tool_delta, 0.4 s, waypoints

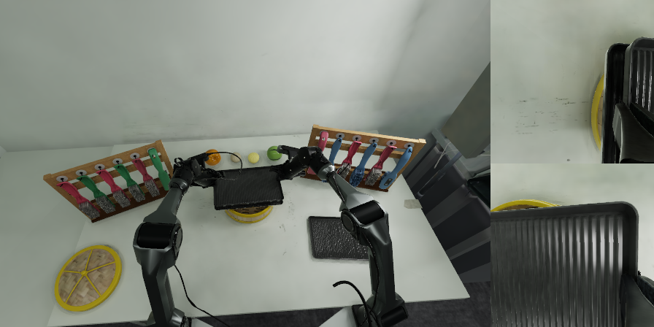R 120 817 569, -37 90 23, 93 36 8, 3. L -145 813 544, 25 90 35, 95 -30 10, 3. Camera 926, -2 79 62, 100 2 0

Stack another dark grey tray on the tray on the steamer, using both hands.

R495506517500499500497 L492494517499498499497
